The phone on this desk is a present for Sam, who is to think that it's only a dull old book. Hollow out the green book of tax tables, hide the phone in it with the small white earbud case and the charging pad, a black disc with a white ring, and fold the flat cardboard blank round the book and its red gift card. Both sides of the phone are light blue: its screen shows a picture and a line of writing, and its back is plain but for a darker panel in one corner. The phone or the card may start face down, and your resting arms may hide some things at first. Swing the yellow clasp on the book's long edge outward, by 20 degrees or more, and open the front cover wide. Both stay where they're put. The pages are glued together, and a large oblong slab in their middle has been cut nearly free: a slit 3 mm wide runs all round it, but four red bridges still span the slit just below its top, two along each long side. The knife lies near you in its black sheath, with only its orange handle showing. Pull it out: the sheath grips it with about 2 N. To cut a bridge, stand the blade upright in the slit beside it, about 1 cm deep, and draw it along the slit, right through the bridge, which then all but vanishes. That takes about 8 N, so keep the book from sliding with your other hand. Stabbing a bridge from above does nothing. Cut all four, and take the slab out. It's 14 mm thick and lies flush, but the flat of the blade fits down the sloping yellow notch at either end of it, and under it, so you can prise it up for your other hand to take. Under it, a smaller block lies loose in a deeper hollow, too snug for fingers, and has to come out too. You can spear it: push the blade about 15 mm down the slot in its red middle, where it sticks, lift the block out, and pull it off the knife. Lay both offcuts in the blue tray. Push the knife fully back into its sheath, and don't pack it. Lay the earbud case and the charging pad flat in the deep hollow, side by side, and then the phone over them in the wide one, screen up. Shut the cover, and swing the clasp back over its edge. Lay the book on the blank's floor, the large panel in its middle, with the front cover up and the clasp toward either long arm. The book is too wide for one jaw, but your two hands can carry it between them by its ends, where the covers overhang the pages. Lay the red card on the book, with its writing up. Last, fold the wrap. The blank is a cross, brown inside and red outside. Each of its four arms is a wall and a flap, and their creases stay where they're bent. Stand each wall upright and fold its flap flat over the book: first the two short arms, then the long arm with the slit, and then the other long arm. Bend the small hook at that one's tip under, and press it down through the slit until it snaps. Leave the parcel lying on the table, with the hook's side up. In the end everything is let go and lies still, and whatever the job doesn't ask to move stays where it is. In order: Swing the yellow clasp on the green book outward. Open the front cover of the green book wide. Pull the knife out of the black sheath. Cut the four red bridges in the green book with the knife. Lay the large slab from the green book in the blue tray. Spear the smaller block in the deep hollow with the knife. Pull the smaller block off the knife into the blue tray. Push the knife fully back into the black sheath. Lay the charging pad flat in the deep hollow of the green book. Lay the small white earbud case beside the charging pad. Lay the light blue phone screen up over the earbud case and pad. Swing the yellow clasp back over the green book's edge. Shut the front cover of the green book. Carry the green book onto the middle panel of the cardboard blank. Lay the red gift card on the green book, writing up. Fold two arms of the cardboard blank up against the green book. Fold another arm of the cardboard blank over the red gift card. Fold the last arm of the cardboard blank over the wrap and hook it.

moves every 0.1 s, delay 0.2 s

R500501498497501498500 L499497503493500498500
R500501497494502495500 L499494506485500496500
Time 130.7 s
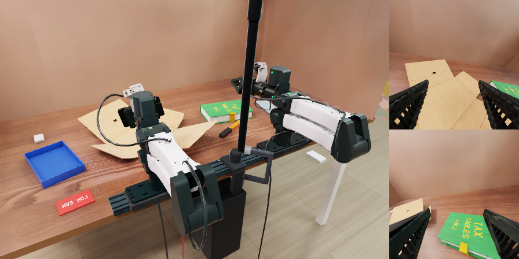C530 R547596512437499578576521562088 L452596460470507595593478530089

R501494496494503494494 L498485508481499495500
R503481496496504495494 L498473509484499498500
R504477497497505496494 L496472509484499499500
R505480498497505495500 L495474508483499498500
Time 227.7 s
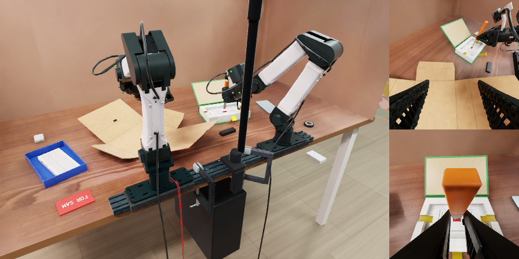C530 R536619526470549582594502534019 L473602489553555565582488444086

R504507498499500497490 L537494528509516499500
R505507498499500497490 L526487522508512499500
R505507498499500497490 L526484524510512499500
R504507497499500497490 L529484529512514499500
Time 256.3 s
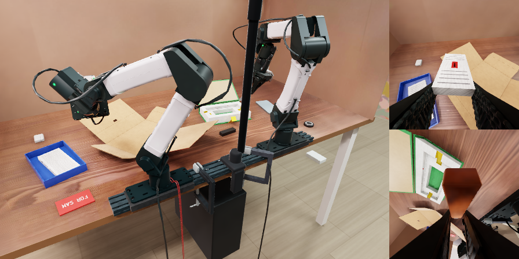C530 R557604509468595498568522430019 L414594447469547582594501535055

R500512487487504506490 L473514481500489496490
R499512487488504506490 L471513480500488496490
R500512487488504506490 L466512477500486497490
R501515486486505507490 L459515472499483496490
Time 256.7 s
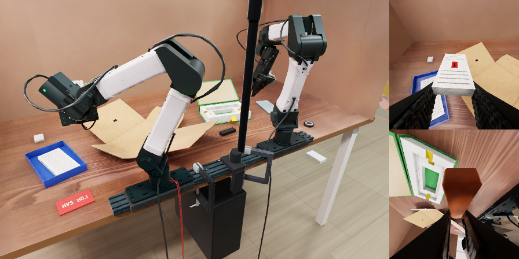C530 R558606508464593490562517424019 L405596442459546579589502545055

R499512487489504506490 L469513478499487496490
R499513487490504506490 L469514478500487496490
R499515487489504506490 L464513476500486498490
R500516487488504506490 L463516474500485497490
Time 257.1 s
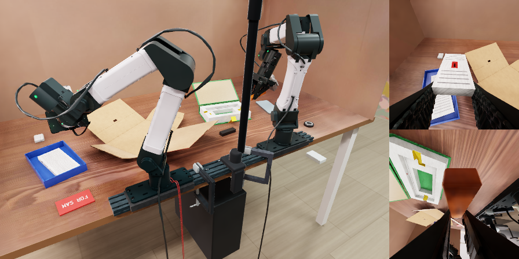C530 R560609506460590484558511419019 L396599436450547573583501556055

R498526487488504506490 L470526478500487497490
R497532488490504506490 L476531483500490498490
R496532488491503505490 L485536486500492495490
R495526488493502504490 L495542489500494492490
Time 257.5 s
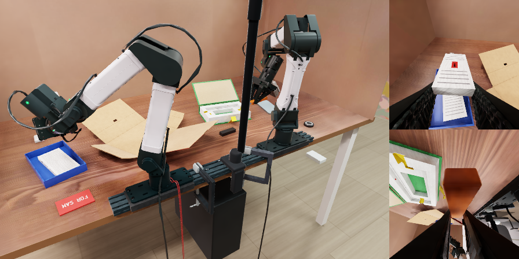C530 R561616505456587477554505416018 L386602431441544567576505564055

R495521490496502504490 L497537491500495494490
R495518490496502504490 L498533492500496495490
R495516490496501503490 L499530492500496494490
R495513490496501503490 L499527493500497494490
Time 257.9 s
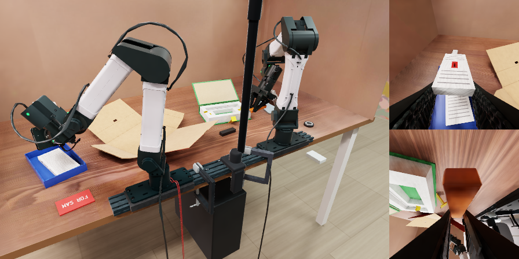C530 R561623504455586476553504415019 L385610430440545566575503566055

R495512490496501503490 L499524493500497495490
R495511490496501503490 L499523493500497496490
R495511490495501503490 L500523493500497496490
R494511490495501503490 L500524493500497495490
